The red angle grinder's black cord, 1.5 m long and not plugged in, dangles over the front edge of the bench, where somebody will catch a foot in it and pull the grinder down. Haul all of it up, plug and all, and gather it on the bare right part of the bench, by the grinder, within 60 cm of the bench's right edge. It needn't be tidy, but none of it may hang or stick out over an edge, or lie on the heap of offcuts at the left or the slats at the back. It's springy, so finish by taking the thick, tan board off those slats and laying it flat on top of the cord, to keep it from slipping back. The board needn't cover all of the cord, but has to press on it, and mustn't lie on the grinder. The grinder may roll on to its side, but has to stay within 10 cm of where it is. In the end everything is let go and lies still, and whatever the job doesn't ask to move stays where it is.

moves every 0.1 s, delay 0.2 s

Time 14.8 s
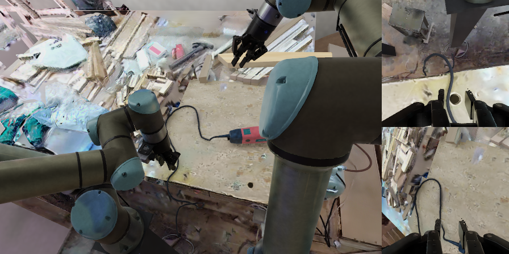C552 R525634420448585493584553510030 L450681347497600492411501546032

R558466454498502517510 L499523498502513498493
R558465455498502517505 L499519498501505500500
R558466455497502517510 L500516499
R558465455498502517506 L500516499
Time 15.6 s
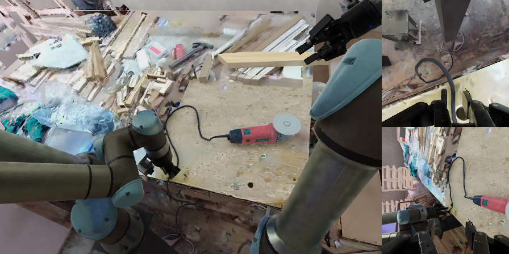C552 R566608387417555492555584503050 L450696346499600497422501563025

R547475465498501514508
R538481472499501511500
R519491486499500505500
R509497494
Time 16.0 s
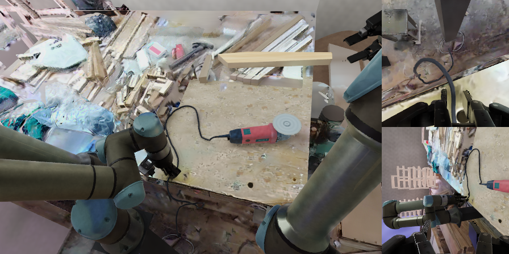C552 R585596373408537492538593500059 L450698346499600497422501563025

hold
hold
hold
hold
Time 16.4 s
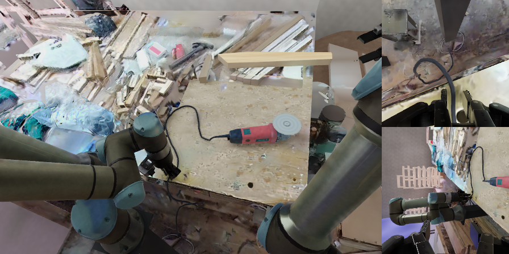C552 R589595370407535491535594500061 L450698346499600497422501563025

hold
L500501500
hold
hold
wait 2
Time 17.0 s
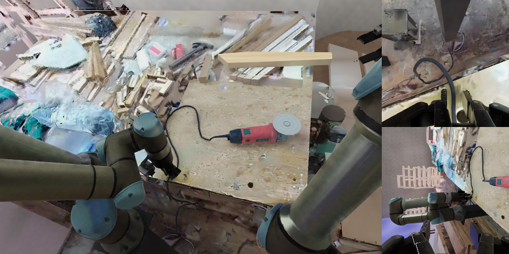C552 R589595370407535491535594499061 L450698346499600497422501563025

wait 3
L500505500
L500506500
L500505500
L500500500
L500500500
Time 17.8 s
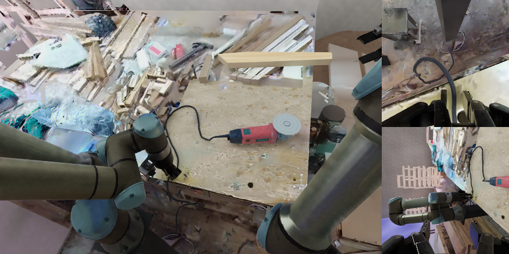C552 R589595370407535491535594499061 L450699346499600497422501563025

hold
hold
hold
hold
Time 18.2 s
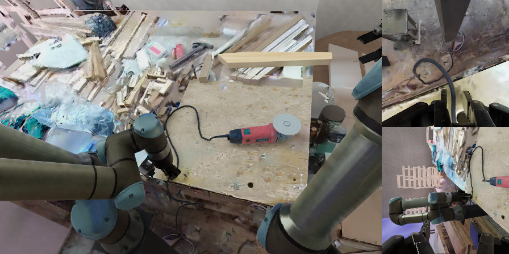C552 R589595370407535491535594499061 L450699346499600497422501563025

L500500500500500500476
L500500500500500500476
L500500500500500500477
L500500500500500500493
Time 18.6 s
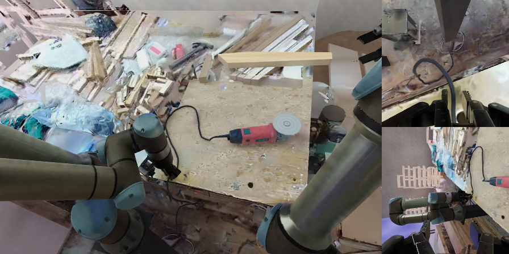C552 R589595370407535491535594499061 L450699346499600497422501563015

L500500500500500500494
L500500500500500500494
L500500500500500500494
hold
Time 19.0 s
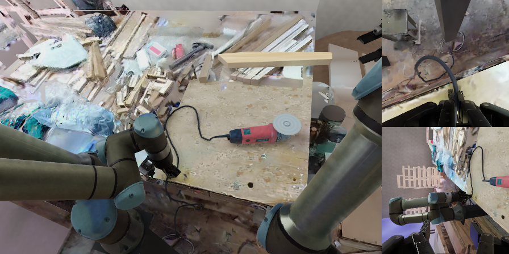C552 R589595370407535491535594499061 L450699346499600497422501563007

hold
hold
hold
hold
hold
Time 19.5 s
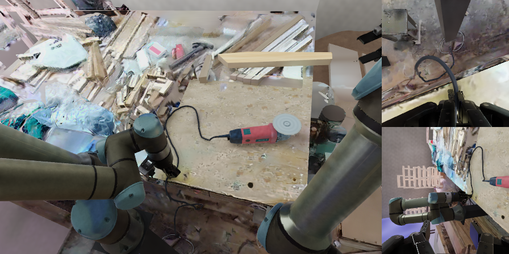C552 R589595370407535491535594499061 L450699346499600497422501563007

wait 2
L502488498498500499494
L504477496497499499494
L509455493494499497494
L510445491492498497494
L513430489490498496494
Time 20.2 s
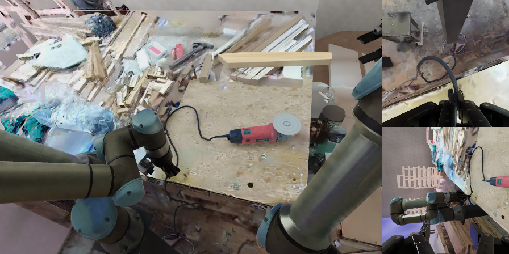C552 R589595370407535491535594499061 L450694345499600494422503562006

L513426488489498497494
L514421488489498496494
L514422488488498496494
L515422489489498496494
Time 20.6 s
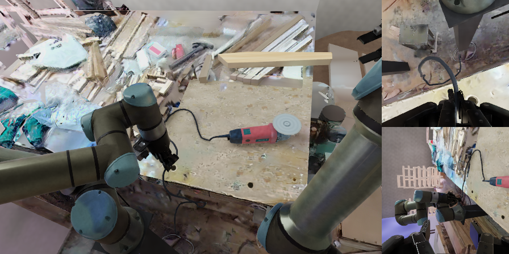C552 R589595370407535491535594499061 L454670341503598482421513559006

L515422491488498496494
L517422495488498496494
L518422499488498496494
L520422504488498496494
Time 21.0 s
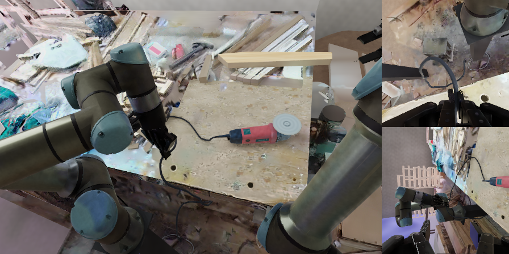C552 R589595370407535491535594499061 L460642337509594468420526554006

L521423507488498496494
L523425513489492496494
L525426516491486497494
L526427522492480498494
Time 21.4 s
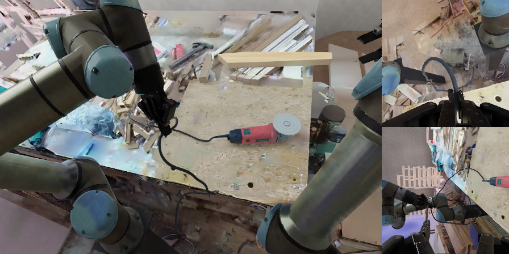C552 R589595370407535491535594499061 L467614338514588455420537547006

L527428524492480498494
L529431530492479497494
L529433532493480497494
L530436537493480498494
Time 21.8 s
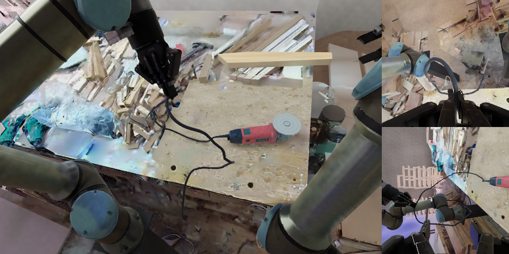C552 R589595370407535491535594499061 L475591345526583451414543527006

L531437539493480498494
L531439541492480498494
L531439541492480497494
L528445537493483498494
